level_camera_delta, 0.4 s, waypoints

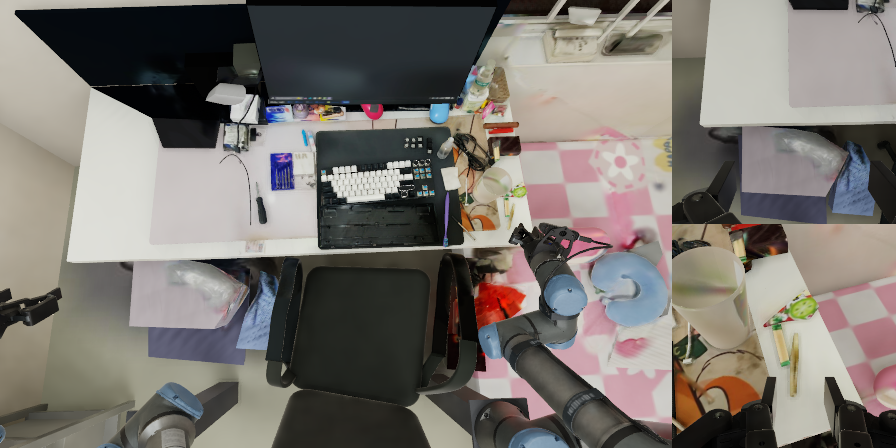R 537 1033 244, 17 73 66, 97 0 -26, 35. L -570 728 49, -3 88 48, 100 2 2, 87. Camera 1156, 0 97 24, 100 0 0

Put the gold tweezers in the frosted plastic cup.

R508561530504505498491
